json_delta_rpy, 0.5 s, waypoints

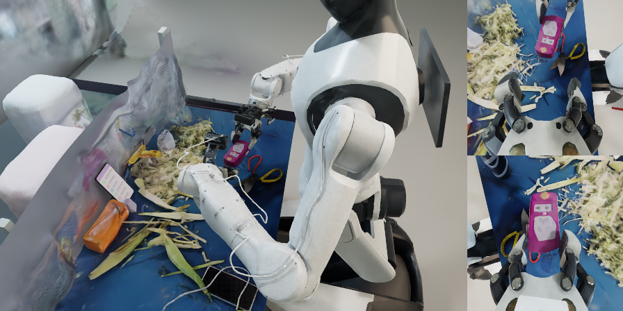R 289 -96 124, 22 72 -66, 95 -31 -2, 64. L 316 77 174, -2 -76 -65, -100 2 1, 90. Camera 123 721 968, 16 -66 -73, -97 -23 0

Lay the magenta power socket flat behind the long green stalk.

{"right": {"position": {"x": 31.0, "y": 58.9, "z": 15.5}, "rotation": {"roll": 0.7, "pitch": -1.3, "yaw": 16.8}, "grip": 0.35}, "left": {"position": {"x": 4.6, "y": 2.3, "z": 2.2}, "rotation": {"roll": 0.2, "pitch": -0.1, "yaw": 0.0}, "grip": 0.77}}
